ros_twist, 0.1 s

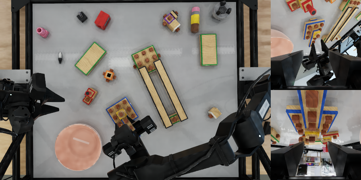R -115 44 89, 58 39 -71, -56 83 0, 44. L -40 231 194, -13 -73 -68, 63 -59 51, 45. Camera -5 -6 716, 1 1 -100, -1 -100 -1

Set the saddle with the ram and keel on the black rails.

right_twist: {linear: {x: -0.003, y: -0.007, z: -0.020}, angular: {x: 0.02, y: 0.02, z: -0.01}}
right_gripper: {position: 0.046}
left_twist: {linear: {x: 0.000, y: 0.000, z: 0.000}, angular: {x: 0.00, y: 0.00, z: 0.00}}
left_gripper: {position: 0.045}
